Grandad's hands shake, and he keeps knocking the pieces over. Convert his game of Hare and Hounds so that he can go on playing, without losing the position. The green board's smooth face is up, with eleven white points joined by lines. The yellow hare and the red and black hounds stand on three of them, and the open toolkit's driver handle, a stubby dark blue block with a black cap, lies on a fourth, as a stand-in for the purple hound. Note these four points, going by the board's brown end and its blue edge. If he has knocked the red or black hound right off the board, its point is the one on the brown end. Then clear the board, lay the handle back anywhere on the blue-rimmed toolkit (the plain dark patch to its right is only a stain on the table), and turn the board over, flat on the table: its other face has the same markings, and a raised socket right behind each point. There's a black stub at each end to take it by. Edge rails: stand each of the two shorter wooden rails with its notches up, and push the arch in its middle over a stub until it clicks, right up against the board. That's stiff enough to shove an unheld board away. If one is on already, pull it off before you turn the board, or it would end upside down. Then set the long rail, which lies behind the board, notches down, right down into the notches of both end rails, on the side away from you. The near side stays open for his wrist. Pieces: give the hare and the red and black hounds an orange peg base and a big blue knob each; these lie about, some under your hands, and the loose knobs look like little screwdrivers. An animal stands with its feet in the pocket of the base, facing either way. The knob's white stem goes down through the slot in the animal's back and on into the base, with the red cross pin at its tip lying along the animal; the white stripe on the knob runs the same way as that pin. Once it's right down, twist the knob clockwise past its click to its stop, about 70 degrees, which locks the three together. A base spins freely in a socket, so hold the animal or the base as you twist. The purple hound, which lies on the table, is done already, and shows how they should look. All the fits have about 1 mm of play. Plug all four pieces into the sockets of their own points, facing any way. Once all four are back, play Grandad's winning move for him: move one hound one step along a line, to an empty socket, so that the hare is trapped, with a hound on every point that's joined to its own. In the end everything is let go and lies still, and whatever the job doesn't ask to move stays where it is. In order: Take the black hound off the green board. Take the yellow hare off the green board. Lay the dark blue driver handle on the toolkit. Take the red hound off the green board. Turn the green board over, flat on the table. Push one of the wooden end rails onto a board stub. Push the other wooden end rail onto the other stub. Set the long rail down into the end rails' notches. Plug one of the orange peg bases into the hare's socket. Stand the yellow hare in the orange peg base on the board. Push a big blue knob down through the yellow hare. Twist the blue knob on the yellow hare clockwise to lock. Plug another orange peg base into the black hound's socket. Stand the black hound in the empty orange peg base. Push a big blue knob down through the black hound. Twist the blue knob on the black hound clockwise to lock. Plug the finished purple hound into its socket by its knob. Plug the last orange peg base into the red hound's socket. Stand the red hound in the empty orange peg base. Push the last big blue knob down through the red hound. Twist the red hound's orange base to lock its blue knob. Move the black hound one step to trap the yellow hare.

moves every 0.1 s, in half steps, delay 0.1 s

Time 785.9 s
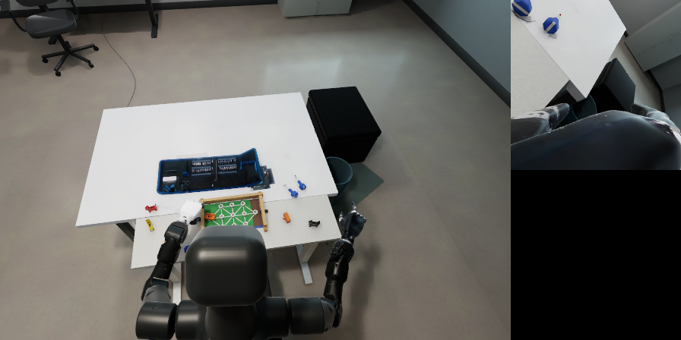C555 R608775389483536592555426539060e573785284 L438791387518593531530465589040e404784299

L374506461529524544500
L364508459523524547500e363424424
L359506463517526547500e361400436
L357508462511528547500
L357508462506526541500
